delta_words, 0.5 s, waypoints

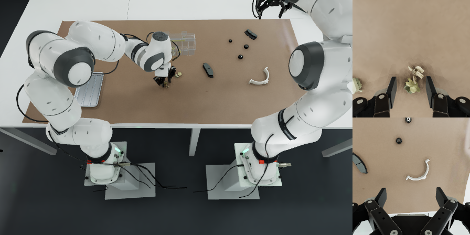R 418 650 819, 6 100 -6, 100 -6 -4, 87. L -77 973 692, 1 100 0, -79 0 -62, 46. Camera 987, -2 90 43, 100 2 0

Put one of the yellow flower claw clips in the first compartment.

R open 1 L right 0 tipaway 0 close 45
